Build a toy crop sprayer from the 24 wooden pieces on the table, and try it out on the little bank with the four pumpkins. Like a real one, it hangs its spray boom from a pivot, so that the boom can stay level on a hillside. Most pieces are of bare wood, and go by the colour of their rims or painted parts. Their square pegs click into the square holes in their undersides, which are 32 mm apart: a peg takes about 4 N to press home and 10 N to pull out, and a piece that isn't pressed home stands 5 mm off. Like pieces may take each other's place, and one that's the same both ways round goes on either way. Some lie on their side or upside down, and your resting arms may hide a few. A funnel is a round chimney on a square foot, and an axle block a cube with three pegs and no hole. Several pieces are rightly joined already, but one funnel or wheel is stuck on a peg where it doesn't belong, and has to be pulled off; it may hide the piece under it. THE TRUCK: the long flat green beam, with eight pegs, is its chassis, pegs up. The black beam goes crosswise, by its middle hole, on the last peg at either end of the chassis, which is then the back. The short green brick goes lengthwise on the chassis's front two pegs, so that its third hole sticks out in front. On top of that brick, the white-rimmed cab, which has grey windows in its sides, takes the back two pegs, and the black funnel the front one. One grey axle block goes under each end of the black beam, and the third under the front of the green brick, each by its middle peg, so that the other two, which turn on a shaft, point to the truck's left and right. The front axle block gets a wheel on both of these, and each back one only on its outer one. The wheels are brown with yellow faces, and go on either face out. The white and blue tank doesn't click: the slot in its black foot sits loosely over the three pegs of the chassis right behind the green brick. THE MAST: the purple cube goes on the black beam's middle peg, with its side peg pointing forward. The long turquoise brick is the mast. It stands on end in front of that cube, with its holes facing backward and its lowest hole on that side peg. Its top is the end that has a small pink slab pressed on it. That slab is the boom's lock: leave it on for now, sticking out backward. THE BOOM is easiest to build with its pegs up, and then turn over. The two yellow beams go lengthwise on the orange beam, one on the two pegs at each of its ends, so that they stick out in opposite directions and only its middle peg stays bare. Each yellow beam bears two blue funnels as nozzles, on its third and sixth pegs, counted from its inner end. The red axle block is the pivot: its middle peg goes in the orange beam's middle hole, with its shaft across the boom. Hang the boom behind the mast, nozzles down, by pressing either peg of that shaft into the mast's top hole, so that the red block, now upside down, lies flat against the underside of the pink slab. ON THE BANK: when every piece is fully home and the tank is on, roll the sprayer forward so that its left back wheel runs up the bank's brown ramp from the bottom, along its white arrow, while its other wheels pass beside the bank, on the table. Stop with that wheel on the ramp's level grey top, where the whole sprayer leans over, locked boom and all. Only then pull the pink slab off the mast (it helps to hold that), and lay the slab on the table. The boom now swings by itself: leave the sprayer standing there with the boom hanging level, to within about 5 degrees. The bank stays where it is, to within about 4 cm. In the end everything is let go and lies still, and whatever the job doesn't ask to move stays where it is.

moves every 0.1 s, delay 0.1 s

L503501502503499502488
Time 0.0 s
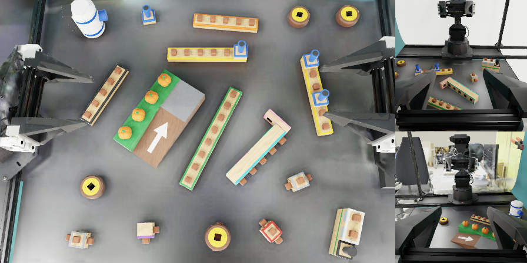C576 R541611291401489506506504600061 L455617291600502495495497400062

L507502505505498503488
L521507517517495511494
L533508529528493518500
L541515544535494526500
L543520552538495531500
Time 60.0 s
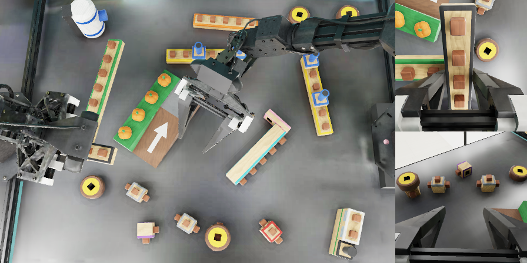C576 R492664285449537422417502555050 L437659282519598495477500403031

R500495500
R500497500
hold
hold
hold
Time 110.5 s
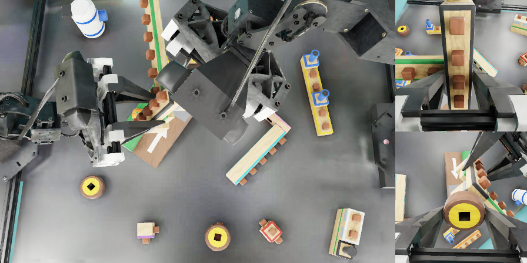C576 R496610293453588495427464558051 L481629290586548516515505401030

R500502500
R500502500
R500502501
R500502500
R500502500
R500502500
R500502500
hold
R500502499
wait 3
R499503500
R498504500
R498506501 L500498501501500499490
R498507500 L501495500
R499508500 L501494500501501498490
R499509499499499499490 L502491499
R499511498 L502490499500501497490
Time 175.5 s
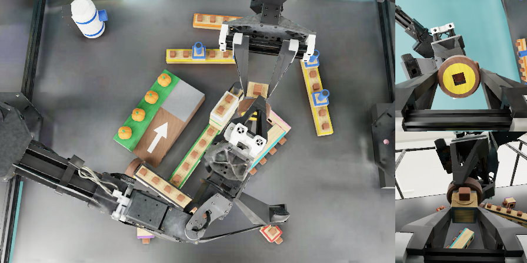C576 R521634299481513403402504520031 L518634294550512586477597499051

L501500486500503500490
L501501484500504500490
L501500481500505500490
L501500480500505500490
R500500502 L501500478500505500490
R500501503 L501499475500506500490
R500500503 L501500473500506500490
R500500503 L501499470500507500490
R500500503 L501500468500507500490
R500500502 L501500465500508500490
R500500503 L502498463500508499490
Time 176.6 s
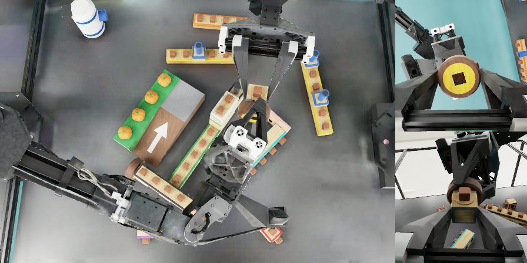C576 R520634298482513403402504519031 L518633293550512586477597499051

R500500503 L502499461500509499490
R500500504 L502499460500509500490
R500500505 L502499458500510500490
R500501506 L502499456500510500490
R500500506 L501499453500510500490
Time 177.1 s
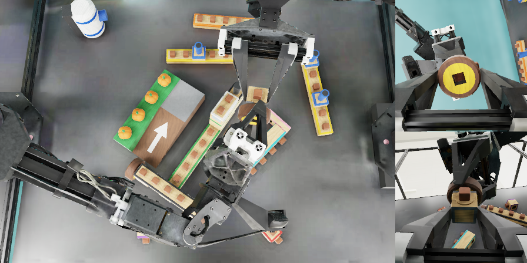C576 R520634297483513402402504518031 L518633292551512585477597500051

R500500507 L500499450500510500490
R500500507 L499499447500510500490
R500500508500503500490 L499498444500510500490
R500500509500503500490 L498498441500510500490
R500501511500504500490 L497499438500511500490
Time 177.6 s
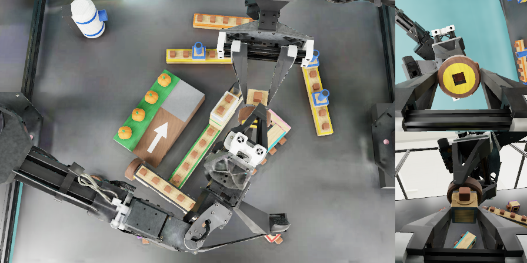C576 R520634296484513402401504516031 L518633290550512586478597499051

R500501510500504500490 L497499443500511500490
R499500502 L499499475500505500490
R499500496 L502498500
R500500496 L503499504
R500500496 L502498502
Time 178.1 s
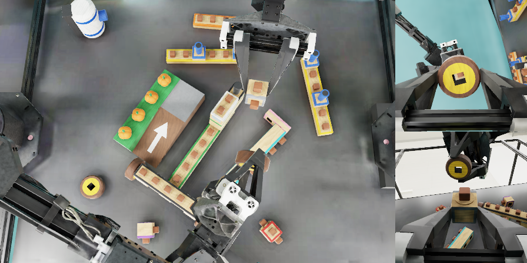C576 R521634300480513403402504521031 L517633273559512580478597501051

R499500497 L502499500
R500500497
hold
hold
hold
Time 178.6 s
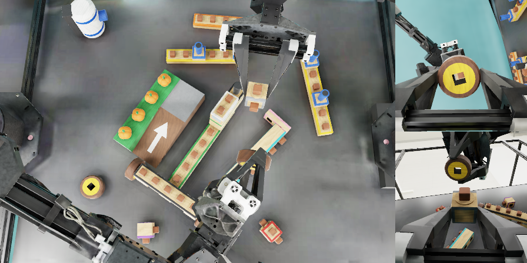C576 R520634299480513403402505520031 L517633273559512580478597501051

hold
R499500502 L500499499499500500490
R497501502501501499490 L499498499499499499490
R481503497503507493490 L498489506489495494490
R466504491505514487490 L497481511480492489490
R466503489505513489490 L496469522467487481490
R474500490504510492490 L494459533458482476490
R485497496502506497490 L494460536453479474490
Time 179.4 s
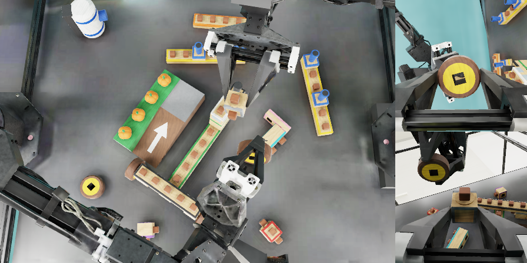C576 R512636296470521407407516533031 L517630277552527581492596473051

R493497500501503499490 L494465534452479473490
R497497502 L494472528452479474490
R498497502 L494474522452479475490
R498497502 L492476516451478476490
R498497502 L490478513451477477490
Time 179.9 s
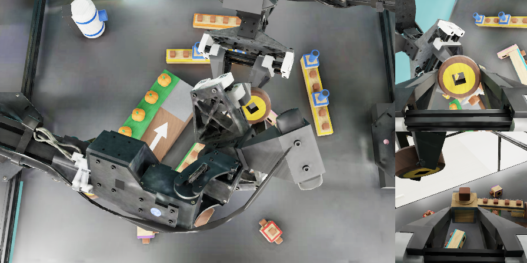C576 R509636295468522408409518536031 L516620291541564565542550424051

R499498501 L482487509453476482490
R499499502 L476495505454475487490
R499499502 L475510501464480494490
L477520499473486499490
L486518495485494500490
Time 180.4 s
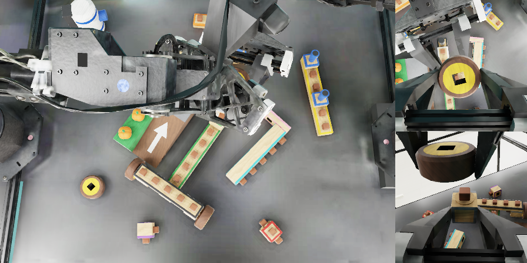C576 R509636295468523408409518537031 L509619296537588530576490436051

L493509494493498499490
L497502495
L497499495
L497498496
L498496496
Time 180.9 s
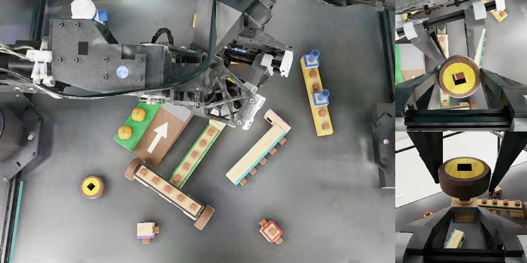C576 R509636295468523408409518537031 L507624296535590524580485441051

L498497496
L498497496
L498498497
L499499497
L499499497
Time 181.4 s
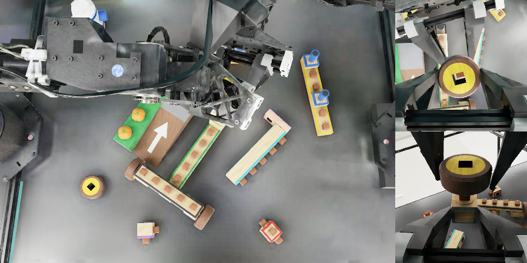C576 R509636295468523408409518537031 L506623295536590524579484441051

L500500497
hold
hold
hold
hold
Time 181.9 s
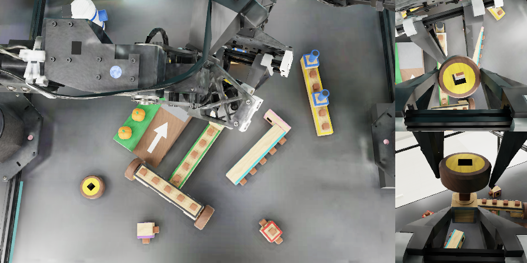C576 R509636295468523408409518537031 L506623295536590523579483441051

hold
L500501500
L501502501
L501506501
L502510500501500500490
L502510500
L502507501
L501505500
L500505501
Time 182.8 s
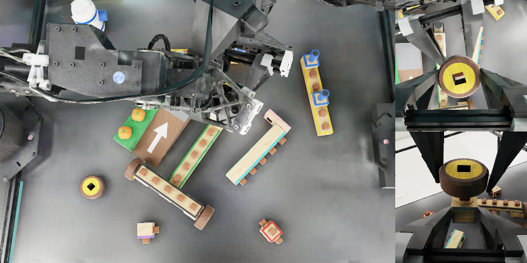C576 R509636295468523408409518537031 L507625294537590523579483440051

L501505502
L501504501
L501503501
L501504500
L500503500
L500503501
L500503500
hold
hold
L501502500
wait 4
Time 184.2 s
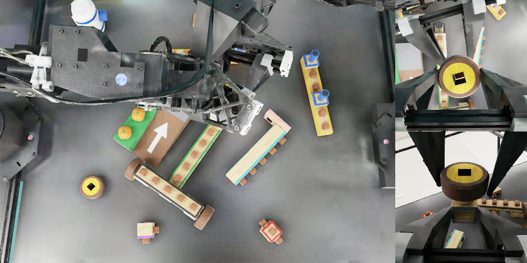C576 R509636295468523408409518537031 L507626295536590524579484440051

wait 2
L500499500
hold
L500501500
L500501500
L500502500
L500503501501500501490
L500505500
L501506499
L501505499
L500507499500500502490
L500505498
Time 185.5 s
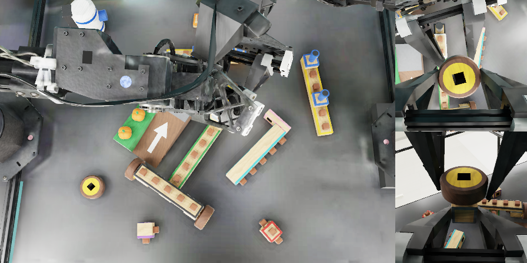C576 R509636295468523408409518537031 L507627295536590525579485440051

L500505499
L500504498
L500505499
L500505499
L500505499
L500504499
L500504499
L500504499
L500504499
L500505499
L500505499
L500500500
L500500500500500500490
hold
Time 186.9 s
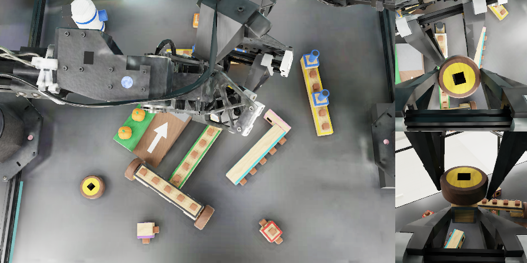C576 R509636295468523408409518537031 L507627295535590525579485440051

L500502500
L500503500
L500502500
L500503500
L499503500
L499502500
L499502500
L499502500
L499502500
L499502500
L498497500500500499490
L497493500
L496493499
L496494499499500500490
L496495498
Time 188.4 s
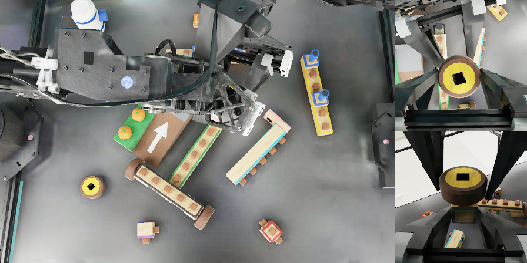C576 R509636295468523408409518537031 L507627295536590525579485440051

L497497499
L498498499
L499499499499500500490
L499501499
L500502499500500501490
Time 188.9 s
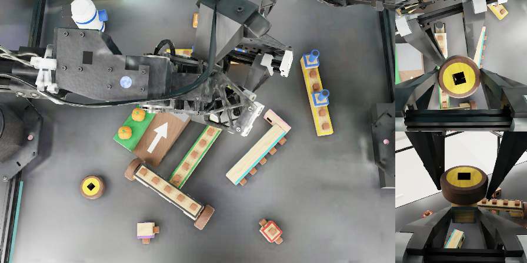C576 R509636295468523408409518537031 L507627295536590524579485440051

L500503499
L500505499
L500505499
L500504499
L500505499
L500505499
L500504499
L500504499
L500504499
L500504499
L500503500
L500502500
L498497501501499498490
L497492500501499496490
L497492500501500497490
L497494499
L498495500
L498497500
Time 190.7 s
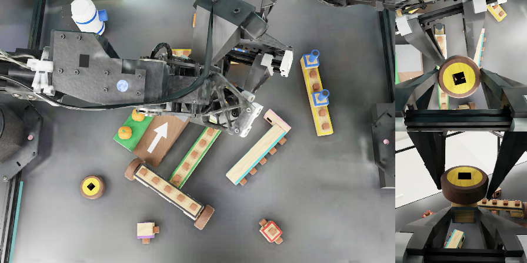C576 R509636295467523408409518537031 L507627295537589525579484440051

L498499500
L499500500500500500490
L499500499
L500502499500500501490
L500504499
L500506500
L500504499
L500505499
L500504499
L500505499
L500505500
L499505500
L500504499
L500505499
L500505499
L500503500
L500502500
L499501500
L499500500
L499497500
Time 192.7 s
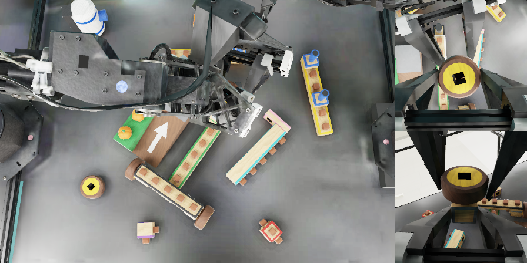C576 R509636295468523408409518537031 L507627295538589526579484440051

L499496500
L500496501
L500496500
L501497500
L501497500
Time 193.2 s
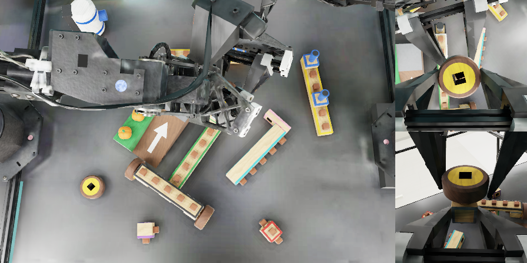C576 R509636295467522408409518537031 L506627294537589526579485441051

L501497500
L501497500
L501497500
L501497500
L501497501
hold
L500498500
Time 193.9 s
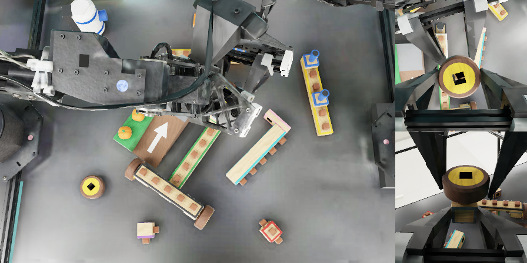C576 R509636295467522408409518537031 L506627294536590526579485440051

L500498501
L500498500
hold
L500498501
hold
L500498500
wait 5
L499500499
L498500498
L493500493
L488500487
L485500482
L484501481
L486501486
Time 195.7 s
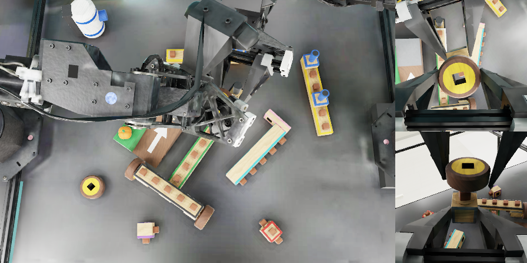C576 R509636295467523408409518537031 L504627290537589526579484441051

L489502490
L493501496
L495502499
L496501499
L496501500
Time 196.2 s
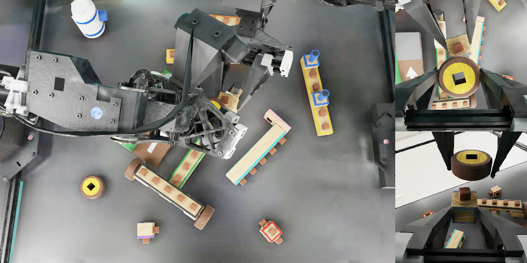C576 R509636295467523408409518537031 L501627287537589525579484440051

L496501500
L496502500
L497501499
hold
L499500499
hold
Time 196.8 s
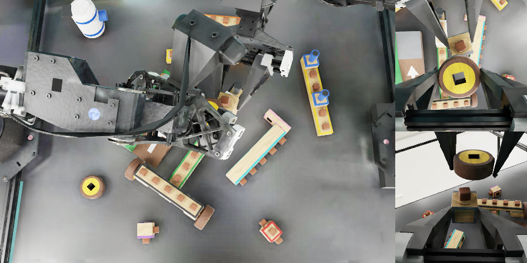C576 R509636295467523408409518537031 L501627287537589526579485440051

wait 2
L501500502
L503499503
L508498510500500499490
L513497517500500498490
L517499519
L517503520500499499490
L514506513
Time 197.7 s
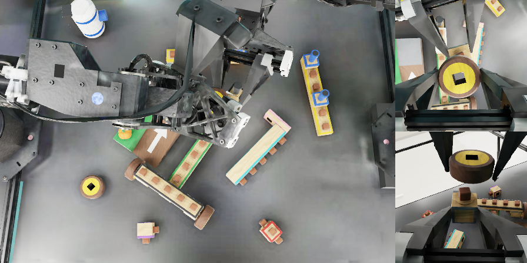C576 R509636295467523408409518537031 L503625292539589526578483440051

L510507508
L507505503
L506505502
L505504502
L505505502
L506505502
